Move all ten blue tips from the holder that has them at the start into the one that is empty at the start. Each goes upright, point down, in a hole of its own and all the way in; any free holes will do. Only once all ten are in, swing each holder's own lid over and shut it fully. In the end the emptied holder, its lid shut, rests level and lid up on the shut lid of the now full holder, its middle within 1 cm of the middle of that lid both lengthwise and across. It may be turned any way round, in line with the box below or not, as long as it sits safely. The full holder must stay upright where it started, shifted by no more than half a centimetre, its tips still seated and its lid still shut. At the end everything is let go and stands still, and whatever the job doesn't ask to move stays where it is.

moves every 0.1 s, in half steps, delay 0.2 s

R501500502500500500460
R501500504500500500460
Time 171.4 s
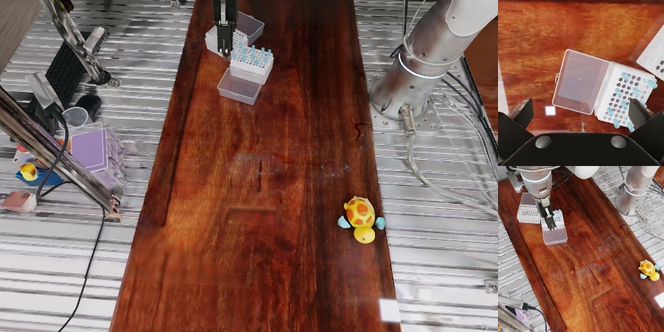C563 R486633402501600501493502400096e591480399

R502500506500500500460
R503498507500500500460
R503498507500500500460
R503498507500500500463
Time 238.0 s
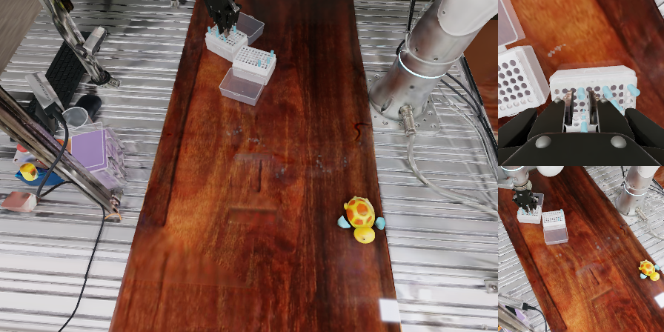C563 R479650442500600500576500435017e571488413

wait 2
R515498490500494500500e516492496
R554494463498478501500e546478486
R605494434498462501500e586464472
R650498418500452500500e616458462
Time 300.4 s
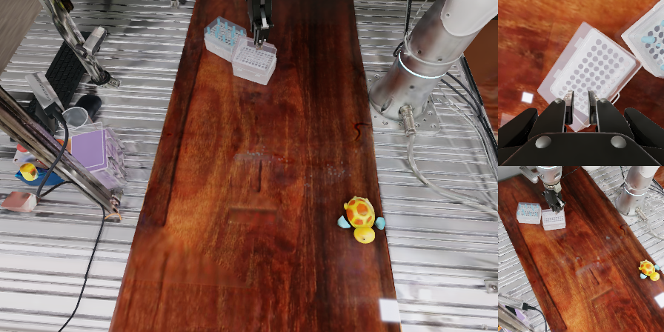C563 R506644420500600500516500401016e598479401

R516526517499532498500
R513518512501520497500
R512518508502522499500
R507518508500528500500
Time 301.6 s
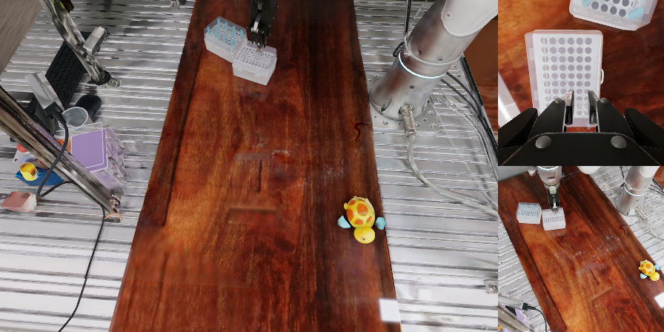C563 R508651425500600501461500408016e593480402

R486488493501500502540
R486490493500500500540
R484494493498498501540
R487498494498500501540
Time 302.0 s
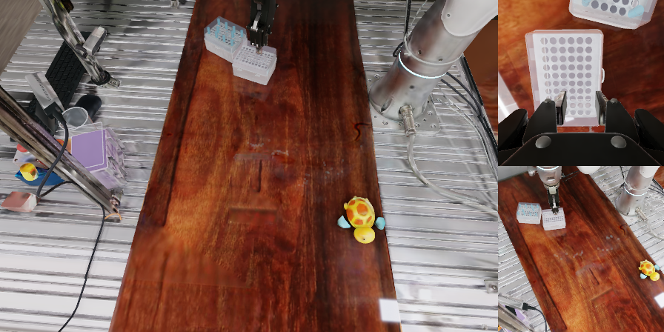C563 R507651425500600501460501408046e592480402

R493500494500500500537
R495500493500500500523
R494502491500498500509
R495502493
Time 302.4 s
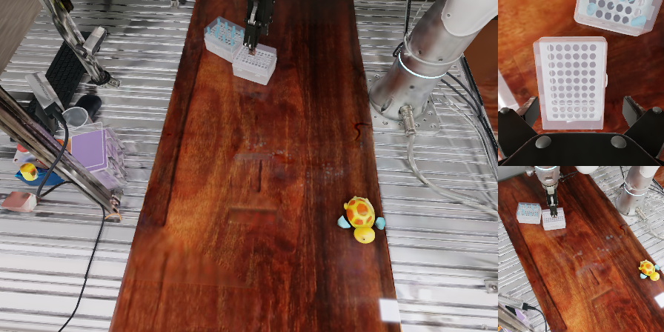C563 R505650424500600500460500408096e592480402

R495502493
R493502494
R493502494
R493502494
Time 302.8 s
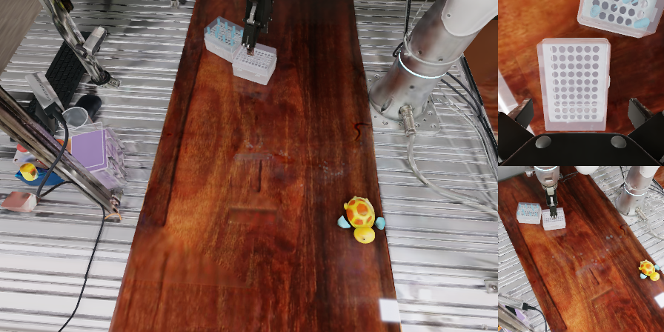C563 R504650424499600500460500408096e591480402

R493500494
R495502493
R495502493
R495502493
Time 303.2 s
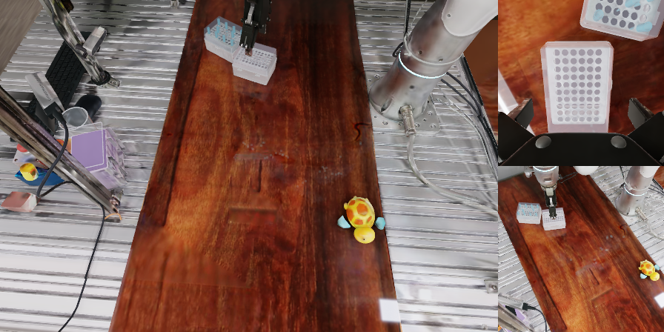C563 R503650423499600500460500408096e590480402

R495502493
R498502494
R500502496
hold
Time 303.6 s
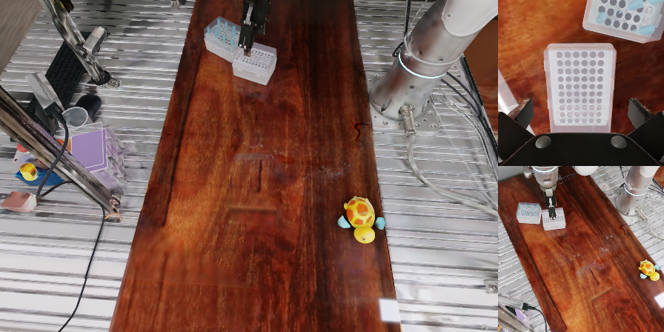C563 R502650423499600500461500408096e590480402

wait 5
R503506501499502498500
R504514500
R504522500
R505526502
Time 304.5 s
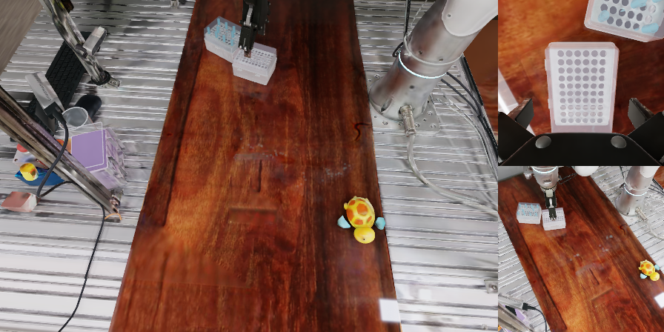C563 R502651422500600500461500408096e588481402

R508530503
R508532503
R507530501
R507530501
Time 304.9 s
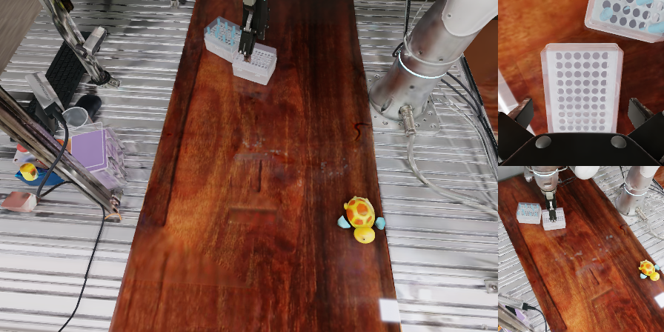C563 R502656422500600500460500408096e584482403

R505530502
R505532502
R507530501
R507530501
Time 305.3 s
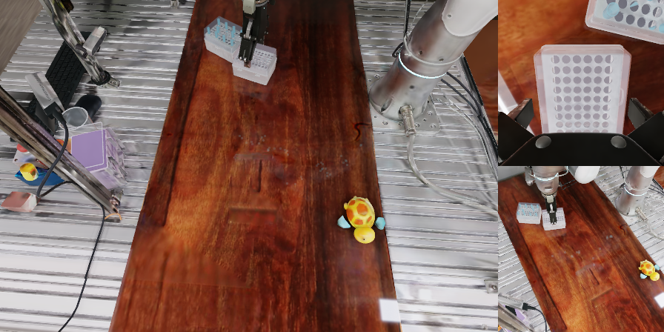C563 R502661422500600500460500408096e579483403

R505528502
R505526502
R503518503
R501512504
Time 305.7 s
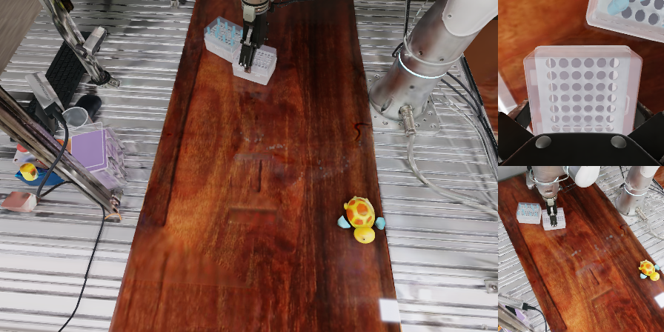C563 R502666422500600500460500408096e573485404

R499506503500502500495
R498502501501502502495
R496498501501500502493
hold
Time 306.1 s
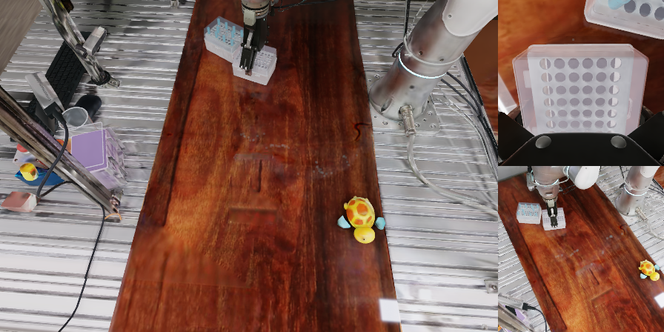C563 R502668422500600500460500408093e571486404

R503496503500500500494
R501496504
R501494504500502500492
R501494504500502500492
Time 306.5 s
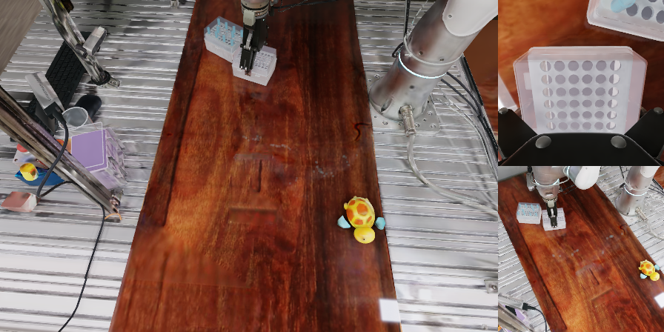C563 R502668422500600500460500408088e572486404

R497490503501502502460
R494488502501502502460
R496480501501500502460
R497472503
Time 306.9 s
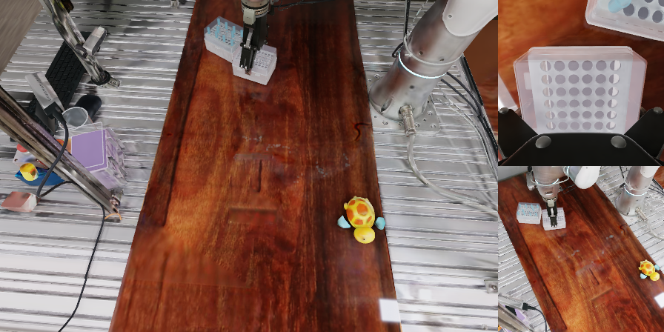C563 R502667422500600500460500408088e573486403

R494478502
R494476502
R496472501
R494464500
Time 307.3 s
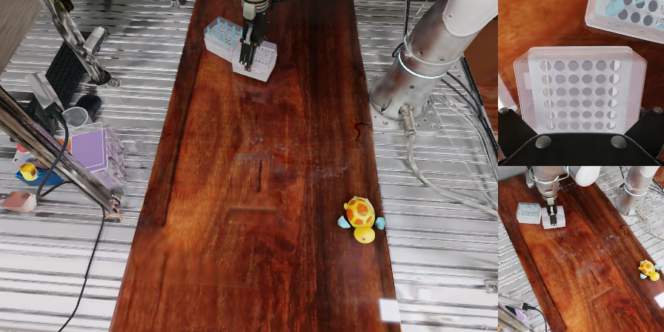C563 R502663423500600500460500408088e577484403

R492464501
R493464503
R493464503
R493462503
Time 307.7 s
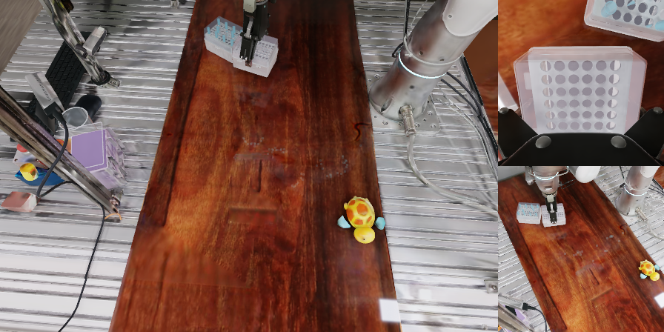C563 R503657422500600500460501408088e583482402

R492464501
R492464501
R494464502
R494464502
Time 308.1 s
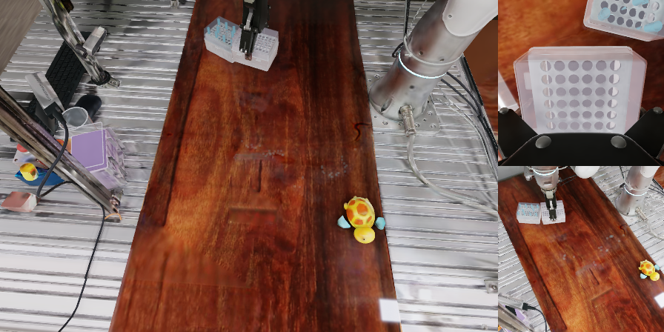C563 R503651422500600500460501408088e589481402

R494464502
R496470501
R499474503500502500490
R499484503
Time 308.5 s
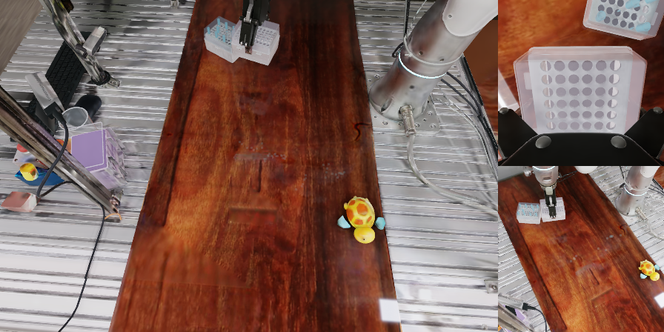C563 R503646422500600501460500408088e593480401

R494490502
R496496501
hold
hold
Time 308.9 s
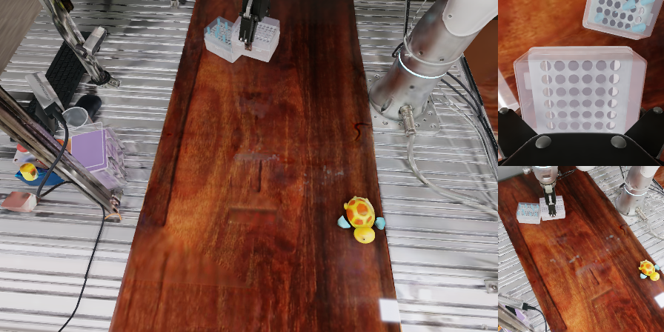C563 R503644423501600501460501408088e595479401

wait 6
R484498513498504501490e486502503
R443496546498512501490e451510511
R400496590500522500490e408522524
R375496623501530502490e387534535
R382498629501528502490e394538536
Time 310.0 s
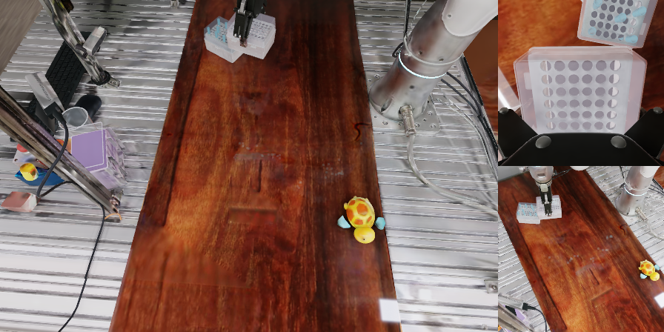C563 R495644430501600499453500412088e588481403

R415498601503520501490e425530528
R454498551503508501490e465516514
R481498512
R496500500
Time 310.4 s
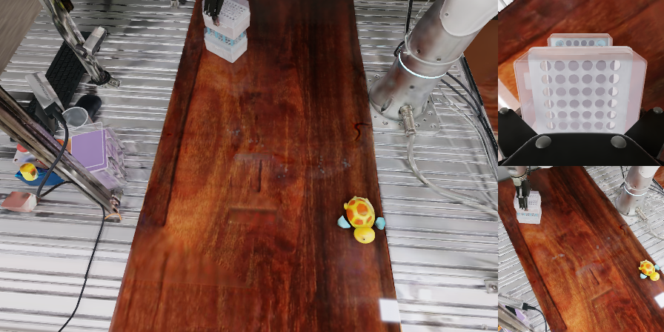C563 R480644448501600500441501419088e574486408

hold
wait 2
R502506499
R502508499
R502508499
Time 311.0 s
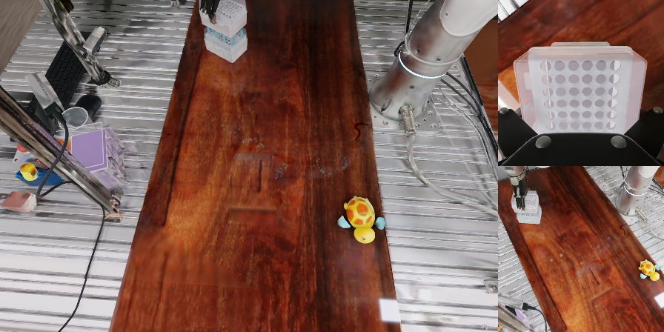C563 R479644449500600500441501419088e573487409

R502508499
R504508499
R504508499
R502510499
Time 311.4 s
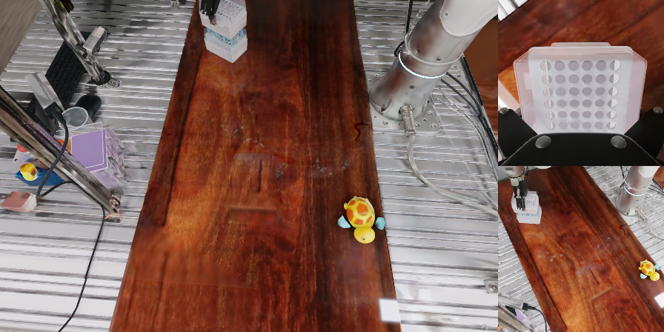C563 R478645449500600500441501419088e572487409

R502510499
R502508499
R502506499
R502506499
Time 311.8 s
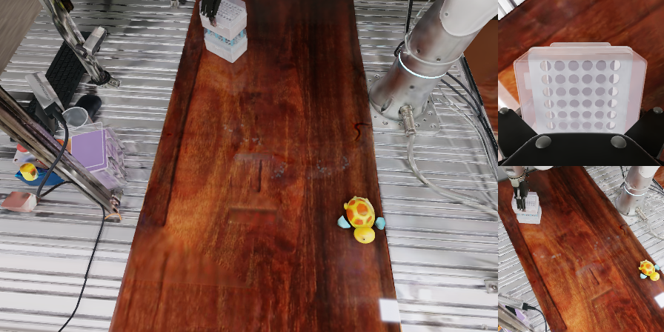C563 R478646449500600500441501419088e571487409

R502508499
R502508499
R502506499
R502506499
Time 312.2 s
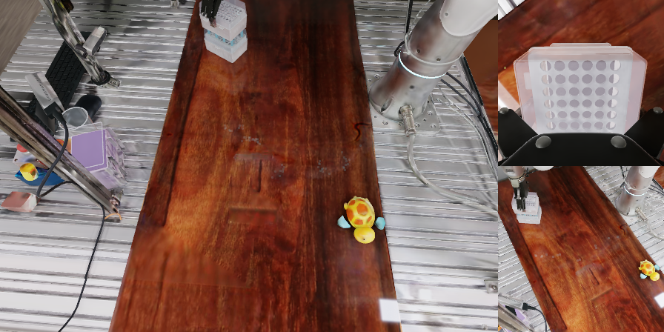C563 R478647449500600500441501419088e571487409

R502504499
R502504499
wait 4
R502502499500500500514
R502500499500500500508
R500500500500500500509
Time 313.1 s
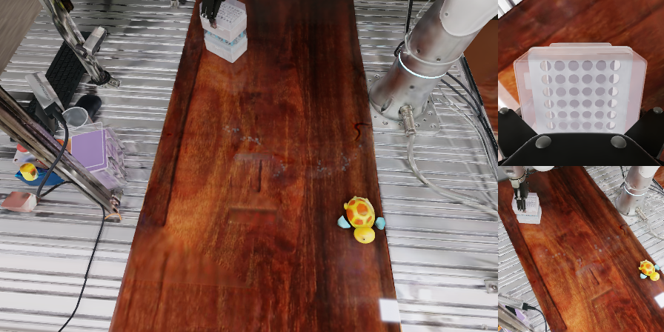C563 R478647449500600500441501419088e570488409

R498500501500500500505
R497492499
R497486499
R496474500
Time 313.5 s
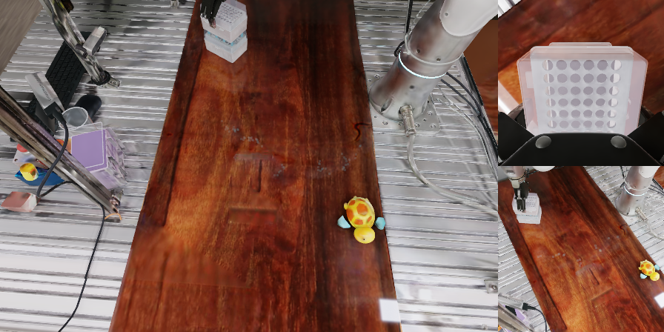C563 R479647449501600500441501419096e571487409

R494468500500500504500
R492464501
R496466501
R498468501
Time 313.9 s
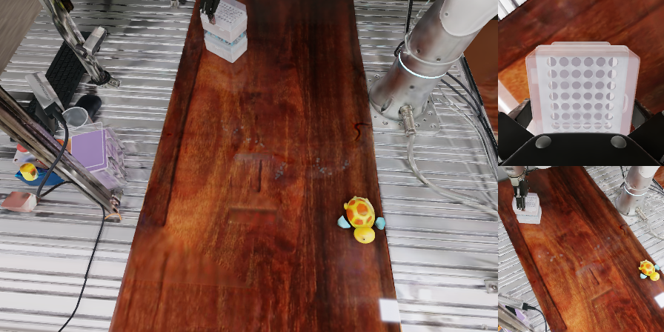C563 R478643449499600500441500419096e573486408

R496466500
R494464500
R494464500
R494464500
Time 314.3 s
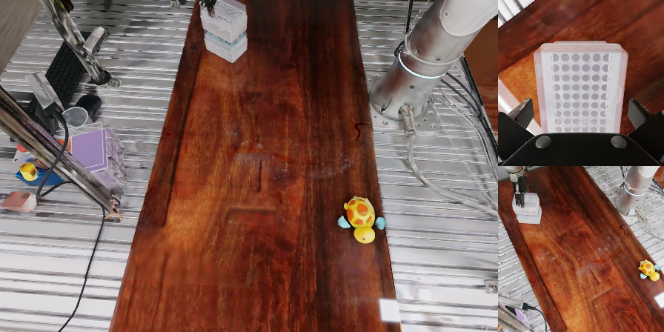C563 R479638449500600500441500419096e577485408

R496466500
R496466500
R496466500
R496464500
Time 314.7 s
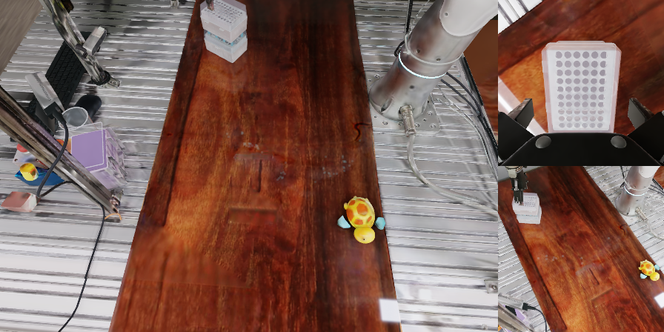C563 R479632449500600500441500419096e580484407

R497466499500502500500
R498476501
R496488500
R498494501
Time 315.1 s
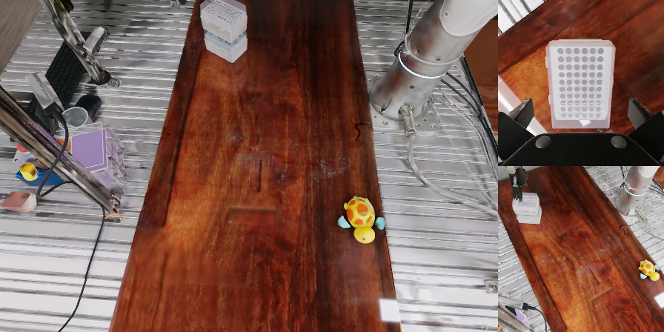C563 R479627449500600500441500420096e582483407

hold
hold
hold
hold
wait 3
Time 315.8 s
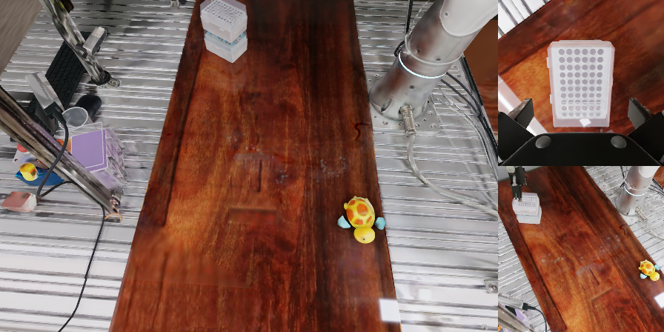C563 R479626449500600500441500420096e582483406

hold
hold
hold
hold
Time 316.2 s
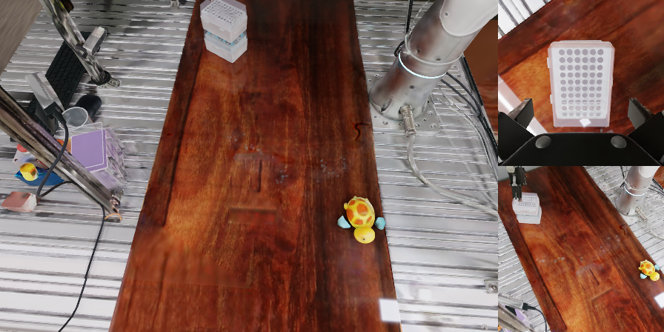C563 R479626449500600500441500420096e582483406

hold
hold
hold
hold
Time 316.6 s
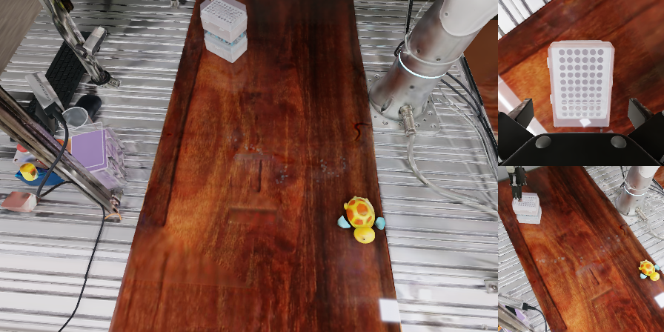C563 R479626449500600500441500420096e582483406

hold
hold
hold
hold
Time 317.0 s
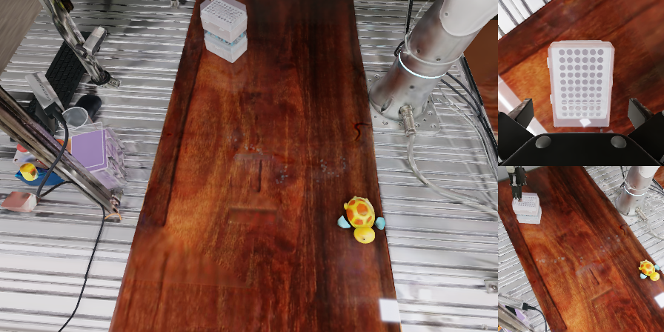C563 R479626449500600500441500420096e582483406

done
